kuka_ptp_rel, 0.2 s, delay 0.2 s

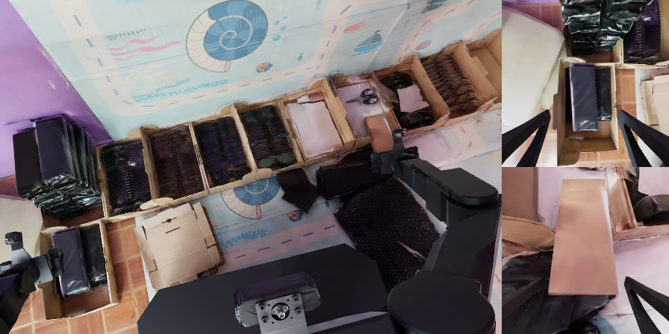R joints -37 45 89 -35 -91 2 2, 449 -526 70, 59 -12 -80, -10 -99 8, 99. L joints 16 -77 -59 86 85 8 -17, 338 526 219, 50 1 -87, 4 -100 1, 86. Camera 96 30 1182, 35 -9 -93, -24 -97 0

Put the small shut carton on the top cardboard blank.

R: PTP_REL {A1 -0.01, A2 -1.04, A3 0.02, A4 2.16, A5 0.00, A6 1.01, A7 -0.01}
R: GRIP(100.0)
L: GRIP(86.4)
